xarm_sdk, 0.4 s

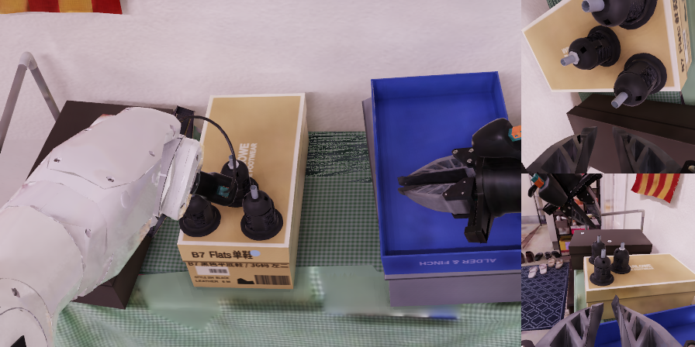R 552 -2 213, 17 93 -34, 98 -18 -1, 15. L 579 282 208, 57 16 -80, -80 30 -51, 20. Camera -2 3 957, 61 18 -78, 11 -98 -14
right.set_servo_cartesian([551.9, -1.9, 213.3, -178.9, -70.4, 78.6])
right.set_gripper_position(144)
left.set_servo_cartesian([578.5, 282.1, 207.8, -147.4, 17.4, -99.7])
left.set_gripper_position(198)

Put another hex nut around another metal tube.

right.set_servo_cartesian([552.0, -1.9, 213.3, -178.9, -70.4, 78.6])
right.set_gripper_position(146)
left.set_servo_cartesian([586.9, 309.1, 204.3, -148.1, 5.9, -86.7])
left.set_gripper_position(208)
